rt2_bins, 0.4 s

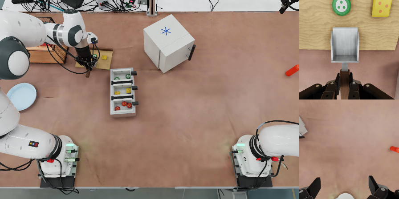R 474 -533 502, -4 0 -100, 7 -100 0, 89. L 476 404 66, -31 1 -95, -8 -100 1, 19. Camera -90 27 1044, 34 0 -94, 0 -100 0

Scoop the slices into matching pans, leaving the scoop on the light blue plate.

0 128 128 128 128 128 128 0 129 129 128 129 127 127 255
